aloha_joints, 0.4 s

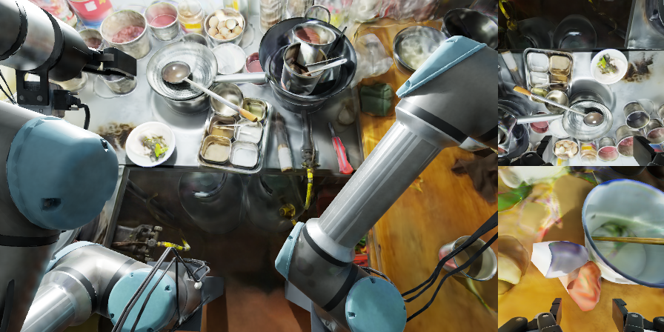R joints 53 -40 88 -152 -114 -143, 613 -653 128, -6 -46 -88, -97 -18 16, 59. L joints 72 -126 112 -103 -82 -15, 373 281 600, 46 0 -89, 1 100 1, 87. Camera 48 16 988, 38 2 -93, 3 -100 -1
[1.265, -2.200, 1.960, -1.790, -1.426, -0.259, 0.99, 0.925, -0.701, 1.531, -2.660, -1.982, -2.497, 0.67]

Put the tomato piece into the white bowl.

[1.265, -2.200, 1.960, -1.790, -1.426, -0.259, 1.00, 0.897, -0.609, 1.491, -2.723, -1.974, -2.526, 0.67]
